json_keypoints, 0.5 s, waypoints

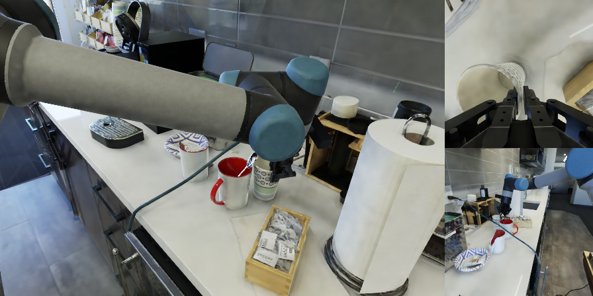R 714 -236 103, 12 23 -97, -46 -85 -26, 8. Camera 227 -578 528, 57 63 -52, 75 -66 2
{"arm": {"points": [699.6, -263.6, 219.2, 719.9, -224.3, 106.8, 707.1, -248.0, 99.7]}}

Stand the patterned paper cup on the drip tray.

{"arm": {"points": [706.6, -308.2, 305.1, 736.0, -254.0, 201.2, 723.6, -276.2, 189.8]}}
